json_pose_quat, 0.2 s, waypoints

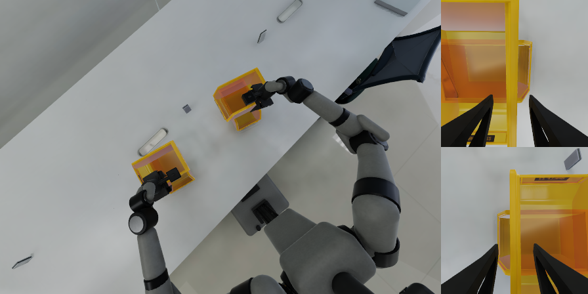R 519 -192 236, 7 50 -86, 99 -14 0, 43. L 458 298 237, -2 -21 -98, -100 9 0, 44. Camera 378 74 965, 9 -7 -99, -58 -81 0
{"right": {"position": [0.519, -0.192, 0.236], "rotation": [0.171, -0.730, -0.632, -0.196], "gripper": 0.043}, "left": {"position": [0.458, 0.298, 0.237], "rotation": [0.077, 0.670, -0.735, 0.070], "gripper": 0.044}}

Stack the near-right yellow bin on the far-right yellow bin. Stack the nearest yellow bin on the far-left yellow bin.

{"right": {"position": [0.519, -0.198, 0.248], "gripper": 0.045}, "left": {"position": [0.459, 0.299, 0.250], "rotation": [0.077, 0.670, -0.735, 0.071], "gripper": 0.045}}
